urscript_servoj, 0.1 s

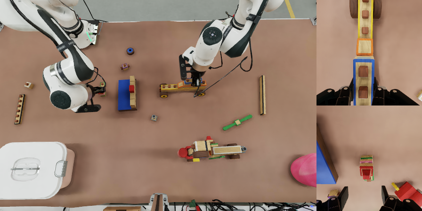R joints -5 25 26 -113 0 106 18, 420 -335 109, -54 -3 -84, 7 -100 -1, 63. L joints -60 8 20 -136 -6 143 52, 387 204 123, -2 -2 -100, -100 -4 3, 32. Camera 830 28 933, -35 -2 -94, 0 100 -2
servoj([-0.0902, 0.4415, 0.4567, -1.9655, -0.0029, 1.8441, 0.3208]) # right
rq_move(75) # right
servoj([-1.0432, 0.1395, 0.3435, -2.3713, -0.1067, 2.4938, 0.9137]) # left
rq_move(164) # left

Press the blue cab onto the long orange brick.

rq_move(73) # right
servoj([-1.0422, 0.1972, 0.3341, -2.3839, -0.1234, 2.5105, 0.9192]) # left
rq_move(255) # left
